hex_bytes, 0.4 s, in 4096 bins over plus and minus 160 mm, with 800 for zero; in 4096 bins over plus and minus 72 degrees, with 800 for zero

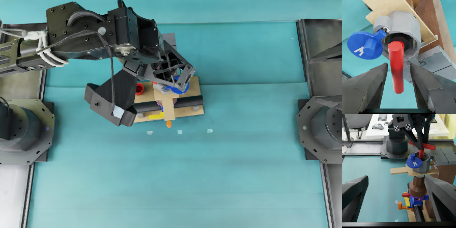R 226 381 160, -99 14 0, 0 1 100, 60. L -30 477 225, 16 96 22, -85 2 52, 23. Camera 784, -2 96 26, 100 2 0

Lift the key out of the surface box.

8008008008008008001D07FA8057F78017FD7FBB17
